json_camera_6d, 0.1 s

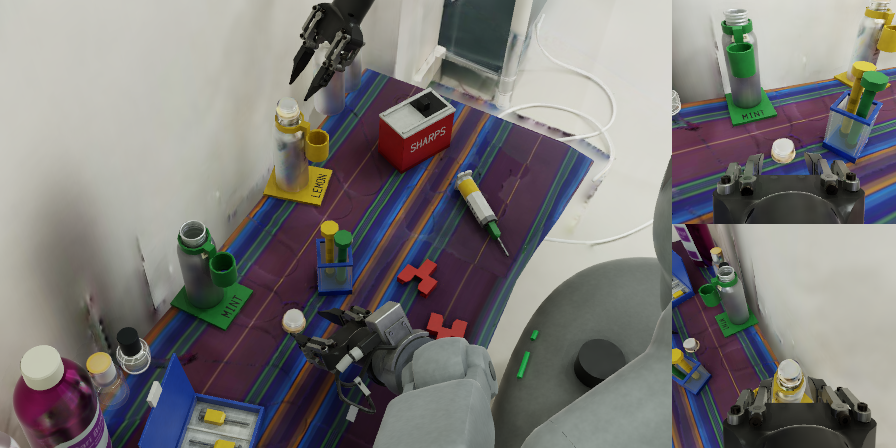R -49 -200 1275, -52 75 41, -54 -66 52, 40. L -37 139 1211, -55 -11 83, 73 -53 42, 49. Camera 1068, 0 -62 -78
{"right": {"position": [-0.049, -0.200, 1.275], "rotation": [-0.665, -0.050, -0.746, -0.539, -0.659, 0.525], "gripper": 0.040}, "left": {"position": [-0.037, 0.139, 1.211], "rotation": [-0.394, -0.839, -0.376, 0.734, -0.534, 0.420], "gripper": 0.049}}

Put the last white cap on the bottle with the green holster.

{"right": {"position": [-0.049, -0.200, 1.275], "rotation": [-0.664, -0.049, -0.747, -0.540, -0.659, 0.524], "gripper": 0.041}, "left": {"position": [-0.046, 0.139, 1.225], "rotation": [-0.396, -0.838, -0.375, 0.732, -0.535, 0.422], "gripper": 0.050}}
